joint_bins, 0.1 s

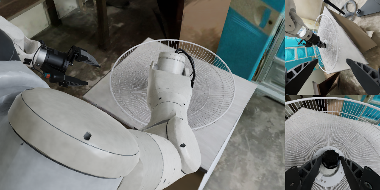R joints -51 -85 40 -50 42 40 -14, 566 2 20, 53 22 -82, 39 -92 1, 49. L joints -5 -7 58 -122 25 11 7, 345 190 143, 61 -49 -63, -50 38 -78, 82. Camera -32 -323 758, 51 40 -76, 62 -78 1

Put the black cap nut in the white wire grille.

128 128 128 127 128 129 128 24 128 128 128 128 128 128 128 255
